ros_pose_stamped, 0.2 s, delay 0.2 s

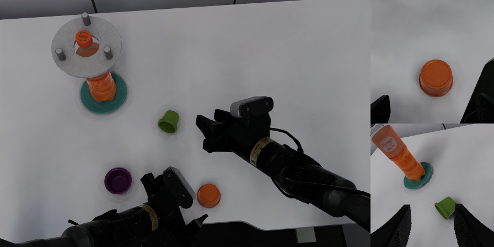R 340 -74 182, 69 57 -44, 38 -81 -45, 40. L 204 -20 76, 34 -61 -71, -87 -49 1, 83. Camera 31 2 947, 37 -3 -93, -8 -100 0
right_pose: {position: {x: 0.3400, y: -0.0739, z: 0.1815}, orientation: {x: -0.847, y: -0.068, z: -0.433, w: 0.300}}
right_gripper: {position: 0.0401}
left_pose: {position: {x: 0.2041, y: -0.0200, z: 0.0759}, orientation: {x: 0.801, y: -0.464, z: 0.324, w: 0.194}}
left_gripper: {position: 0.0825}

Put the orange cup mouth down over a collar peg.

right_pose: {position: {x: 0.3400, y: -0.0738, z: 0.1818}, orientation: {x: -0.847, y: -0.068, z: -0.434, w: 0.299}}
right_gripper: {position: 0.0391}
left_pose: {position: {x: 0.2034, y: -0.0243, z: 0.0775}, orientation: {x: 0.800, y: -0.463, z: 0.326, w: 0.198}}
left_gripper: {position: 0.0831}
